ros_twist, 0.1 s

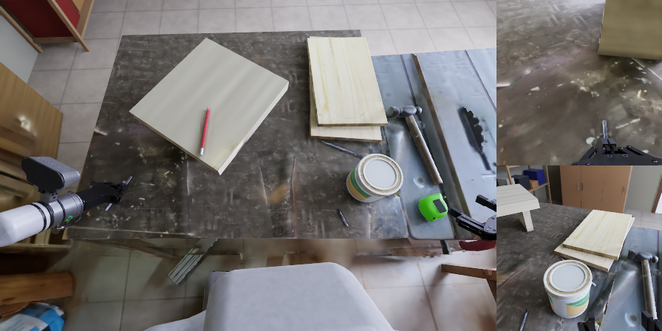R 236 -421 173, 74 30 -60, 39 -92 3, 62. L 328 387 30, 53 -25 -81, -43 -90 -1, 4. Camera 123 39 677, 38 0 -92, 0 -100 0

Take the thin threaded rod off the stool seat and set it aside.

right_twist: {linear: {x: 0.000, y: 0.000, z: 0.000}, angular: {x: 0.00, y: 0.00, z: 0.00}}
right_gripper: {position: 0.062}
left_twist: {linear: {x: -0.003, y: -0.005, z: -0.044}, angular: {x: -0.03, y: 0.01, z: 0.01}}
left_gripper: {position: 0.000}
